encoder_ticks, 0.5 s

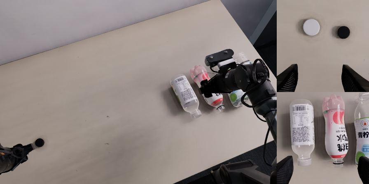R joints -13 71 -54 1 56 -10, 269 -357 197, 37 -6 -93, -5 -100 5, 84. L joints 3 83 -48 -1 45 -4, 290 321 132, 29 2 -96, 14 -99 2, 54. Camera 1 18 945, 40 -16 -90, -36 -93 0
1905,2856,1430,2055,2691,1936,84,2081,2991,1502,2036,2565,2007,54

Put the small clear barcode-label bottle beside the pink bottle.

1797,2653,1531,2061,2613,1861,85,2081,2991,1502,2036,2565,2007,55
